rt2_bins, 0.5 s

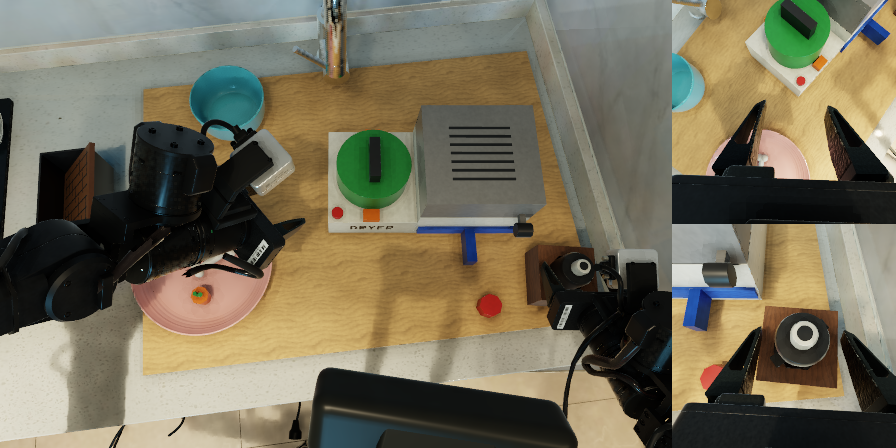R 374 -249 80, 79 9 -60, 12 -99 0, 70. L 380 131 185, 52 -47 -71, -67 -74 0, 50. Camera 208 44 702, 30 4 -95, 13 -99 0

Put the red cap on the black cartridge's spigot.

0 128 128 129 128 128 128 0 128 128 128 128 128 128 116
